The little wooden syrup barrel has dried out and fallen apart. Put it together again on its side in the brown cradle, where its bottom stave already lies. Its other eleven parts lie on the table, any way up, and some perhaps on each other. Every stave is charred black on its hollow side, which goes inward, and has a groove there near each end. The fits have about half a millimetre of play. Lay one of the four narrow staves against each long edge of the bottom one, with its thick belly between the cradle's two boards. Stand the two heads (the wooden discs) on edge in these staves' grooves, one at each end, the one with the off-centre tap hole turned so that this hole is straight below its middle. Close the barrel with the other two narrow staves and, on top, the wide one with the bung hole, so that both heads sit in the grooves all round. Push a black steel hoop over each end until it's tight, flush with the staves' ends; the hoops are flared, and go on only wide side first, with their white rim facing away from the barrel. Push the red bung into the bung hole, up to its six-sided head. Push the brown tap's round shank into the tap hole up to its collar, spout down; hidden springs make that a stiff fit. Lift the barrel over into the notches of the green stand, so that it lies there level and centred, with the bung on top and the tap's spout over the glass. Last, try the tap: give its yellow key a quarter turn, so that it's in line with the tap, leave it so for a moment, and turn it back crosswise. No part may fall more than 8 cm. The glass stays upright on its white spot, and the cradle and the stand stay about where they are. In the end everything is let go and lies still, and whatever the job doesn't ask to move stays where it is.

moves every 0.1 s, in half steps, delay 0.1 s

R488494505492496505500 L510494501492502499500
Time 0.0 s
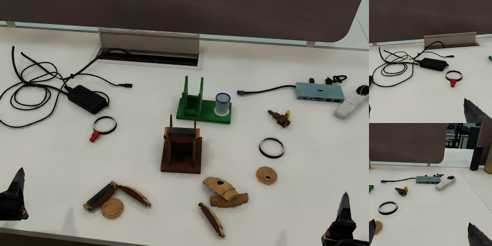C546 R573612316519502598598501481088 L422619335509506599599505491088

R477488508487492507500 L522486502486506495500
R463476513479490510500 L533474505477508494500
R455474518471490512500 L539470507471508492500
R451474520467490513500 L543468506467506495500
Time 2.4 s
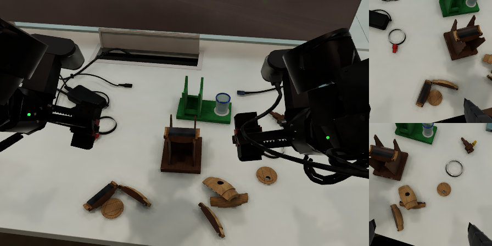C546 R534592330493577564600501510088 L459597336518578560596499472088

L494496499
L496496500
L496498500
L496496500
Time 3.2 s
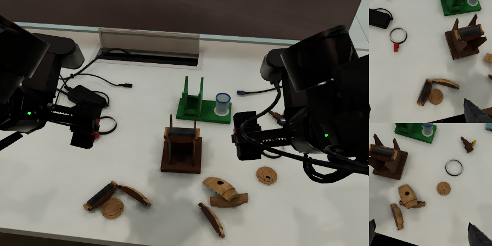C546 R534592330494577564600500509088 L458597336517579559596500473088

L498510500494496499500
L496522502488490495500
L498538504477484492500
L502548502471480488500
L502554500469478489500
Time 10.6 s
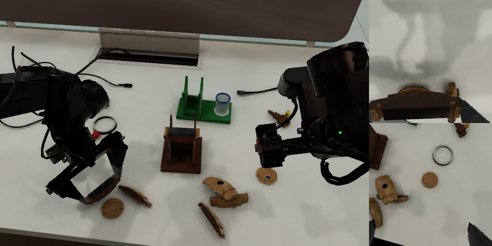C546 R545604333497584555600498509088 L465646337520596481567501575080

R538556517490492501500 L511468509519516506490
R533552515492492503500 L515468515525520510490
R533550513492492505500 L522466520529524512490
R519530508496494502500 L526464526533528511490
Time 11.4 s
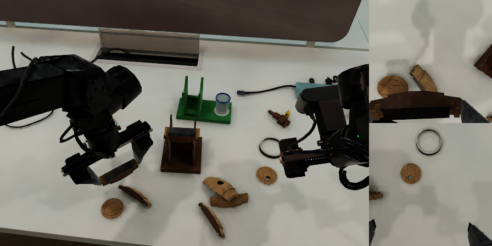C546 R556617337495587548599499513088 L474638341506600507586491551080

R496504498 L529458532539524513490
L529456534539524511490
L529454534539522511490
L531454536541522511490
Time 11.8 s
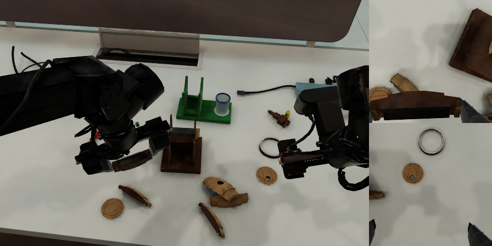C546 R556617337494588548599500514088 L480633345502596527593488534080

L533452535543522510490
L533450537543520510490
L533448539543518510490
L535452539545516510490
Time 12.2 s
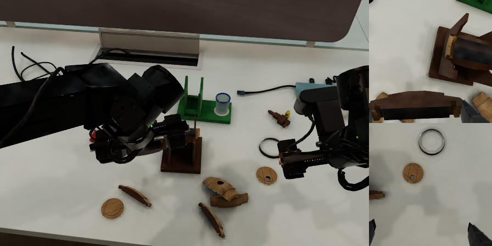C546 R556618337494588548599500514088 L486628350502588547598489517080

L537456539547516510490
L539472539545514510490
L540484541545512510490
L523488530531506507490
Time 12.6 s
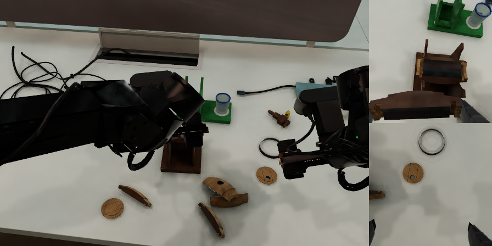C546 R556618337494588548599500514088 L494625355504574567600492502080

L518486529529504506490
L518488529528502504490
L522492526528502504490
L514488521522500502490
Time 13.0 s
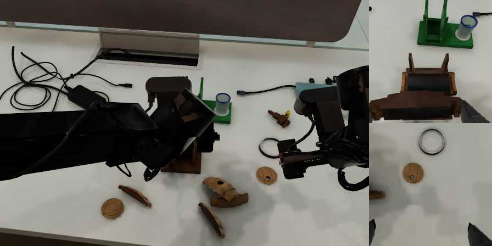C546 R556618337494588548599500514088 L499627359505564577600496496080

L508484521518498502490
L504486522516498503490
L504490522514498503490
L504488520514498501490
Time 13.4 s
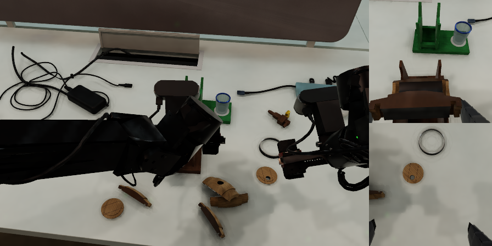C546 R556618337494588548599500514088 L501628362506559581600498495080

L500490520510496501490
L496490522508496499490
L494486521508496499490
L495480516508496499490
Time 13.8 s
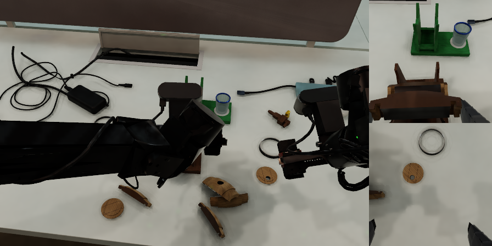C546 R556618337494588548599500514088 L502630364505556582600499494080

L497482512506496500490
L497482510506496500490
L495484508506496500490
L495484508506496500490
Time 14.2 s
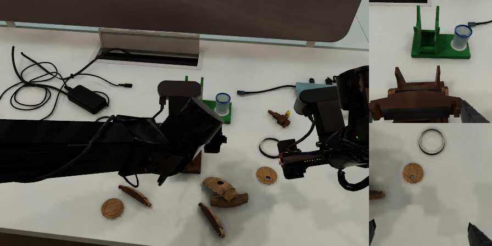C546 R556618337494588548599500514088 L502629365505556583600499494080

L497484508506498500490
L499488506
L498492504
L498494502
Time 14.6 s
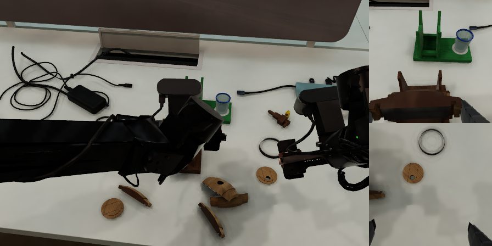C546 R556618337494588548599500514088 L502628366504554584600500495080

L498496500
hold
hold
hold
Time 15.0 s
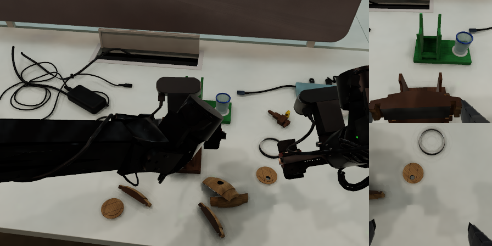C546 R556618337494588548599500514088 L501627366504554584600499495080

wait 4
L501506508
L503512518
L504522526
L506526526
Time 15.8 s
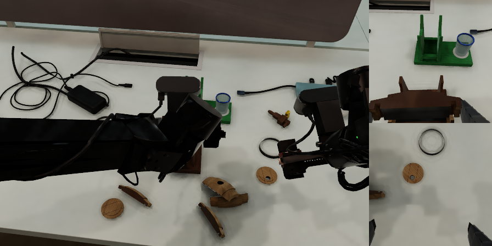C546 R556618337494588548599500514088 L501628368504553585600499496080

L510522521
L511514511
L511514509
L509518509
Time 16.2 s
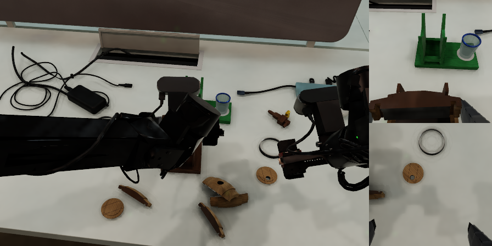C546 R556618337494588548599500514088 L501631371503553585600500497080

L507518507
L507518507
L509520507
L508518503
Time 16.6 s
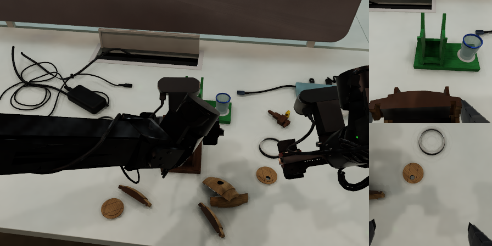C546 R556618337494588548599500514088 L501633373503553585600499497080

L506514503
L506512503
L506512501
L506512501
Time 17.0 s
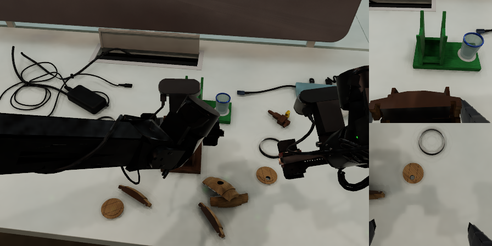C546 R556618337494588548599500514088 L501634374503553585600499496080

L506512501
L506512500
L506510500
L502504500
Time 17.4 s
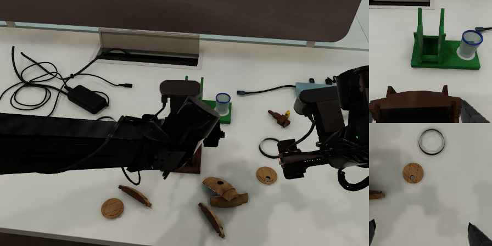C546 R556618337494588548599500514088 L502635374504553585600499496080

hold
hold
hold
R492504499498492498500 L500502500500500500514
R484506497496484494500 L500502500500500500509
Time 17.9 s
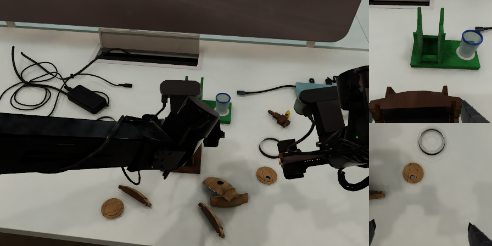C546 R556618337494588548599500514088 L502635374504553584600499495080

R473514494493472489500 L502494496500500500507
R471516490493466485500 L501484490
R471518490493462483500 L497468482498502500500
R473518490491462483500 L494450478
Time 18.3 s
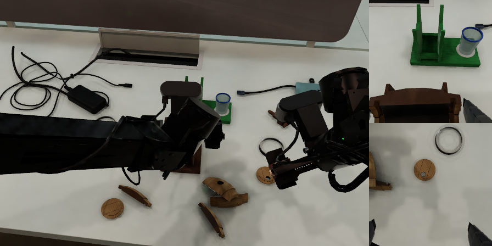C546 R550620335491590543595494532088 L502635373504555584600500495087

R473518490491462485500 L474440476494504502500
R475516490493464485500 L458442473489506509500
R483512493495474488500 L462460479491504509500
R485510493495476488500 L452476480487508511500
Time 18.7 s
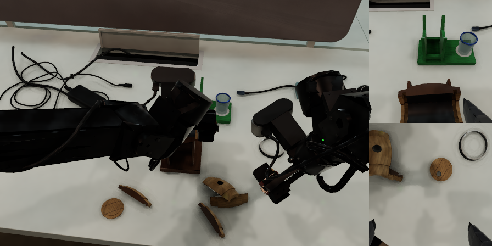C546 R545623333489592537584488554088 L497625368506558581600501492087

R483512493495474488500 L440484473481512514500
R481512494493476489500 L438480475481512514500
R483512493493476489500 L438488473481514512500
R483512491495474488500 L433496467477516512500
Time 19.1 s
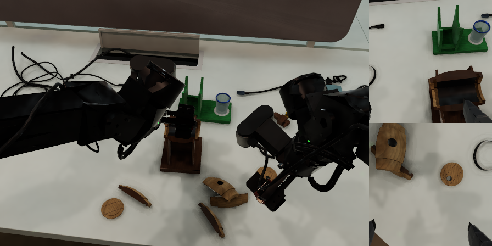C546 R541625332489594533573485566088 L487621364507567574599506486087

R483512491495474490500 L433496469479514512500
R483512493495474490500 L433496469479516510500
R481514494493472489500 L431500466476518506500
R481512492493472489500 L429498468478516506500
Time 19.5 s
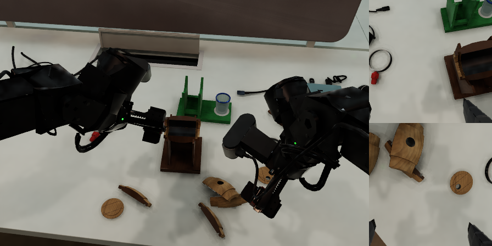C546 R538628331489595529560483578088 L473619358509577563597508476087

R483512491493472489500 L433504465478518504500
R483514491493470489500 L433510463478518502500
R483514491495474490500 L439512467480516502500
R479514490493470489500 L447514470484516499500
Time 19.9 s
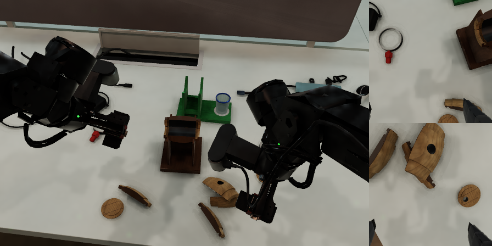C546 R534630329490597523544483588088 L460619352514585551594505467087

R475516490493464489500 L451520470484516497500
R475518488491458487500 L470514478490512499500
R475518488491458487500 L491506489496506500500
R475518488493458487500 L503502494
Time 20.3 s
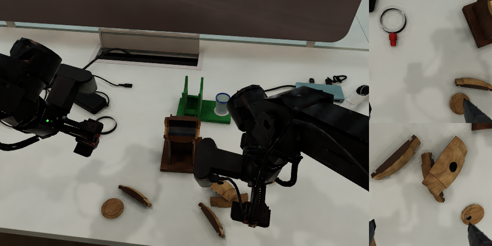C546 R529633328491598518521485597088 L451621348518588544592501461087

R475518486493458487500 L502500496
R475518488491458487500 L502500496
R475518488491458487500 L502500496
R475518486491458487500
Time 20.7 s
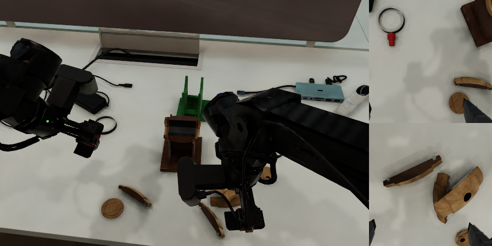C546 R524636327494599512493488599088 L452621348518588543592500460087

R477516486491462489500
R487512489493474491500
R493510493495478492500
R493508493495480492500
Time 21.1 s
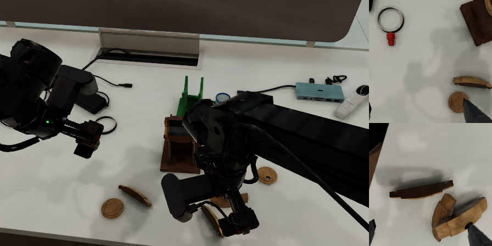C546 R519638325497600507472492596088 L452622348518588543592500460087

R491508491493480493500
R491508491493482493500
R493508493493482493500
R493508493493482493500
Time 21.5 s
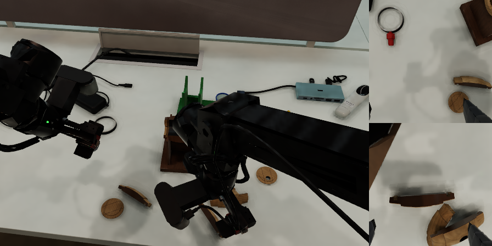C546 R517640325499600505460495592088 L452622347518588543592500460087

R495508492496484494500
R501506492496490494500
R505502494498496496500
R506502496
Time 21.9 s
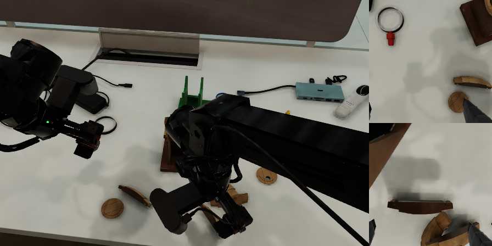C546 R515641325500600504453497588088 L452622347518588543592500460087

R506502496
R506500496
R505502494
R506502496
R504500498
hold
